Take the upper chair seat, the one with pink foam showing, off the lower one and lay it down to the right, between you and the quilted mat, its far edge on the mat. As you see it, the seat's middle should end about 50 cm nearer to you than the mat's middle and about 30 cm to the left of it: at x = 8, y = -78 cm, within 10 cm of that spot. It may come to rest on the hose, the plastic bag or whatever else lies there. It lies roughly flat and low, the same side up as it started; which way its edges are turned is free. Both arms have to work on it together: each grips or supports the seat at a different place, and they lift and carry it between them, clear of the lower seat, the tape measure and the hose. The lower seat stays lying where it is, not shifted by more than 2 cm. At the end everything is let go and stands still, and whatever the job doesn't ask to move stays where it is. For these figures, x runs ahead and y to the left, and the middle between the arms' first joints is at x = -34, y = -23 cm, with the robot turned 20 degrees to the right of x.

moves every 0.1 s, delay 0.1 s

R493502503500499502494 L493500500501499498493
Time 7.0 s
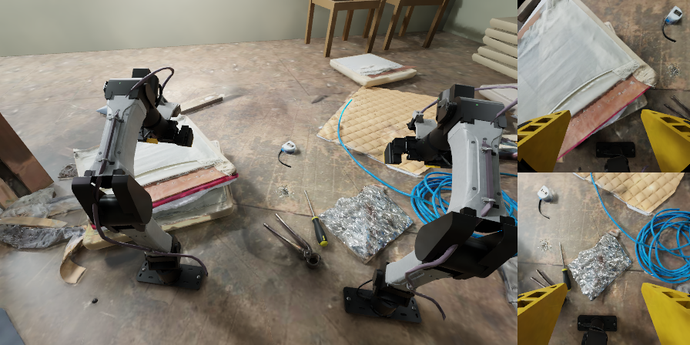C542 R610610380506587549599500488094 L437611405506588548599501485094

R487505507500499504494 L486500500502498497493
R473509514500498508500 L473501500504496493500
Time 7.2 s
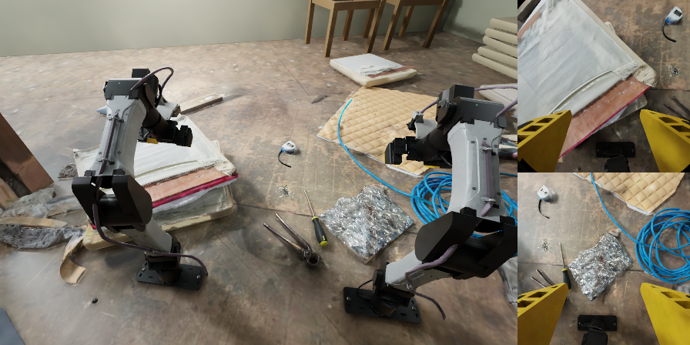C542 R609611381505588548599501488089 L435612405506588547599500488088

R462512521500497511500 L464499501506495490500
R449517529500496515500 L453498500509495487500
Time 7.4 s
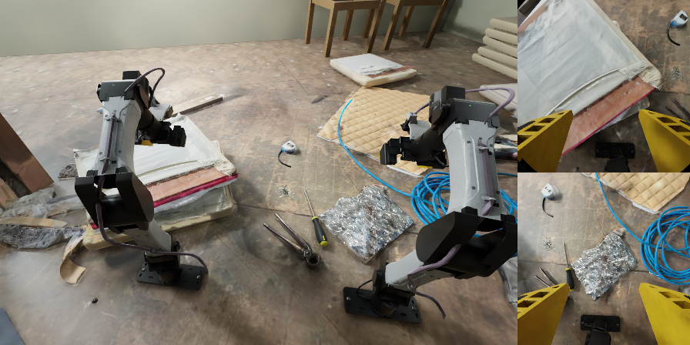C542 R603613383500588548600505491089 L427613405506587549600496495088

R441520534500496518500 L449496500511496485500
R435521535500497521500 L446499502512497484500
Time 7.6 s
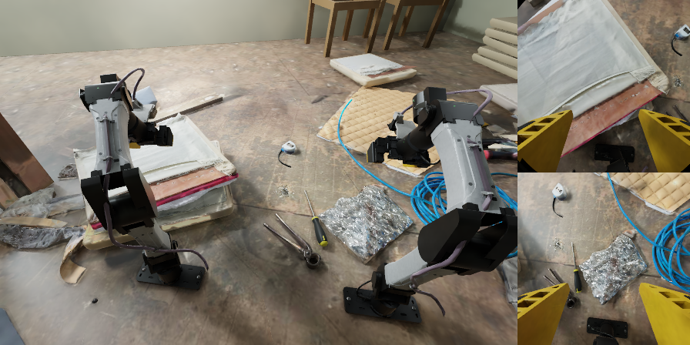C542 R594616389492587548599511495089 L417612404508584553599489503088

R433521534499497522500 L446500505513498483500
R433521533498497522500 L446500507514498483500
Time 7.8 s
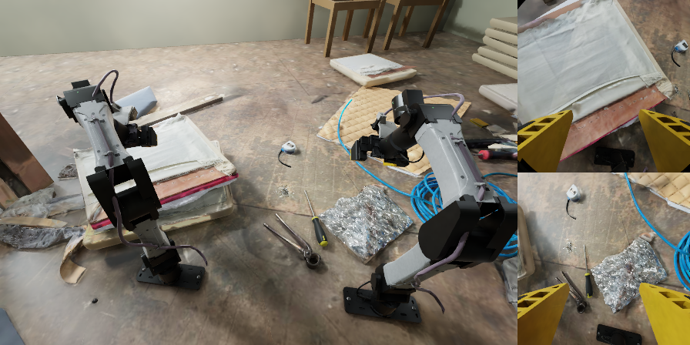C542 R584620396483586548598520499089 L406615403512582556597479510088

R432521533497497522500 L444496507516497484500
R432522533497496522500 L444492507517496485500
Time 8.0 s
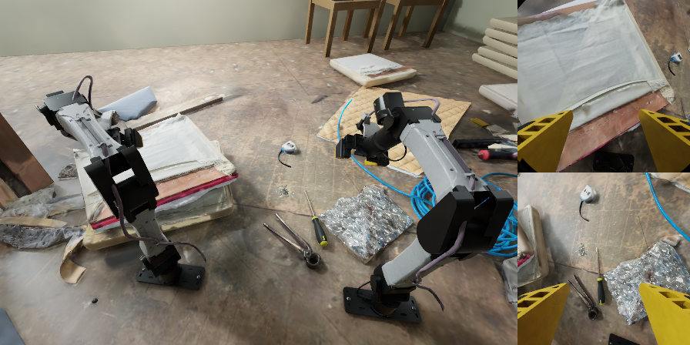C542 R570625404471583548595532502089 L392617403517577562593467516088

R432522532496496523500 L442492507517495485500
R432522531496495523500 L441494507517494485500
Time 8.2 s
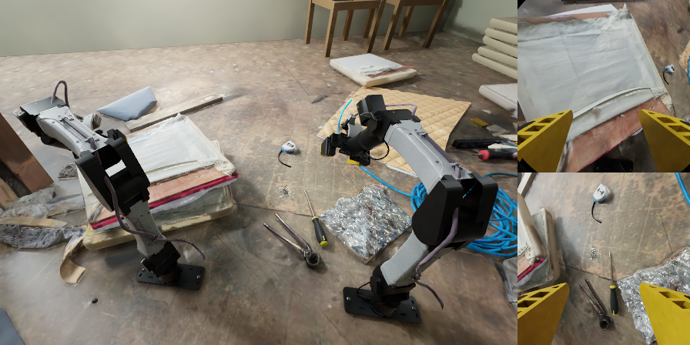C542 R563627408464580547592539504089 L385618403519573565590460518088

R432522530495494522500 L439496507517492485500
R431522528495494522500 L438499506518490485500
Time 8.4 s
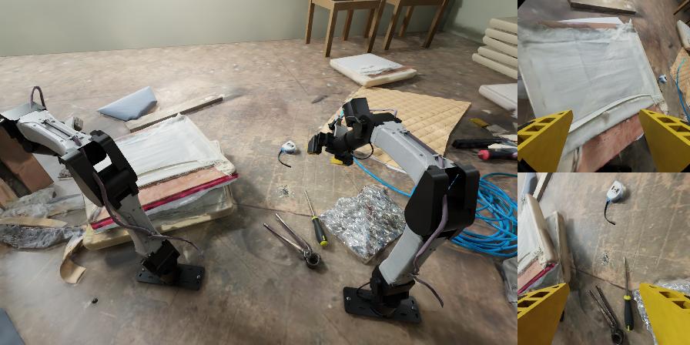C542 R549633416452575545586551506089 L371621403522566572583449522088

R431521528495493522500 L438501506518489484500
R431517528496493523500 L439506506518488483500
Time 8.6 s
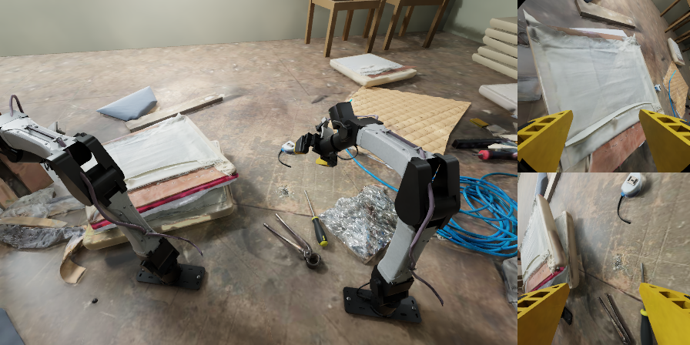C542 R539638421443571542580559508089 L360623403522559578577440524088

R431515529496493523500 L439509506517486481500
R429510529497492524500 L443514505517485479500
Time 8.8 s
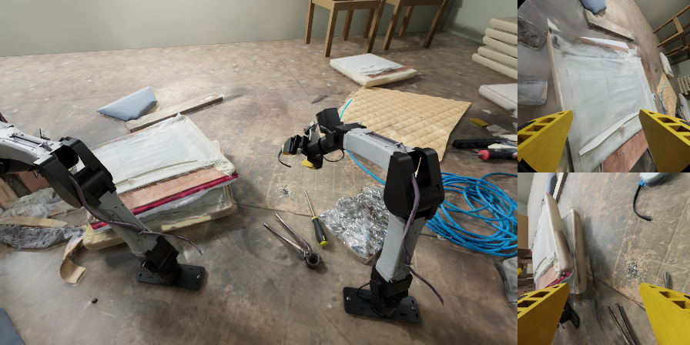C542 R531643425437567540575565509089 L352627403521554582571434525088

R428506529498491525500 L447517505517484478500
R427505527498491526500 L457522505517484476500
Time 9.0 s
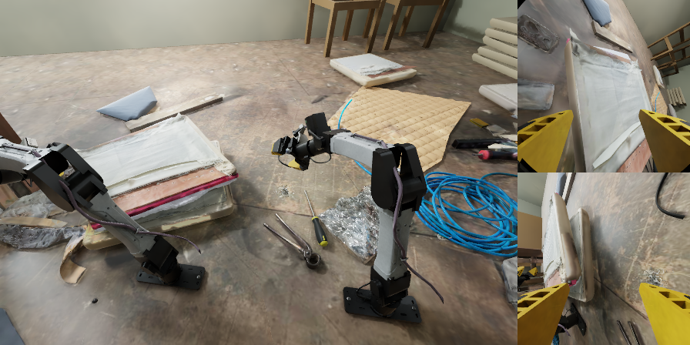C542 R517647432426556537564576513089 L340632404515544588563427526088

R427506524497490526500 L466528504516484472500
R432506518496490525500 L481535503514485468500
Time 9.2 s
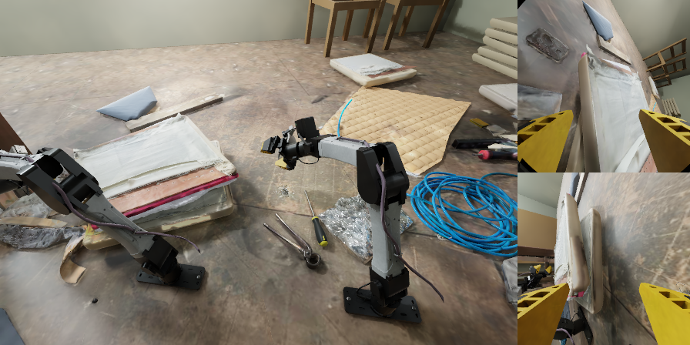C542 R505651437418546534554583515089 L333638405510536593557422524088

R437505514495490524500 L490539502512487466500
R449501508495491521500 L501534500510489467500
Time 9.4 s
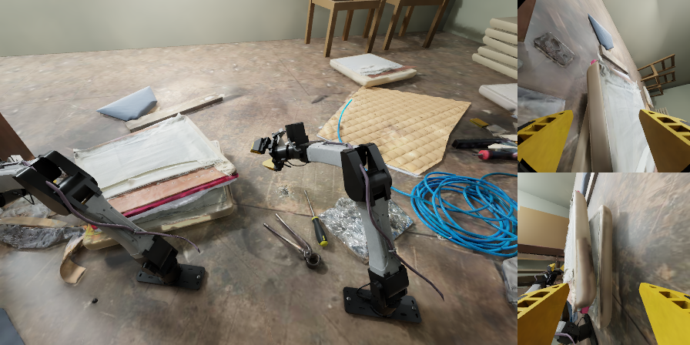C542 R496654440412537531543589516089 L330647406507529596547415522088

R457498505496491518500 L505523499508491471500
R468494501497493514500 L508512498506494475500
